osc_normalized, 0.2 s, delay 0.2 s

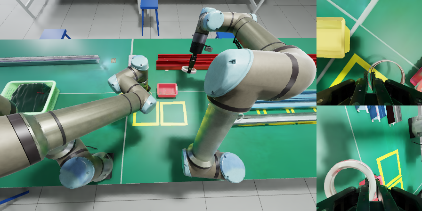R 566 -237 164, -52 17 -84, -80 25 55, 15. L 414 84 80, -6 8 -100, 60 -80 -9, 9. Camera 73 -7 771, 38 -2 -93, -3 -100 1

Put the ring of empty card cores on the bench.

[0.000, 0.000, 0.000, 0.000, 0.000, 0.000, 1.00, 0.001, -0.001, -0.080, 0.000, 0.000, 0.000, 1.00]
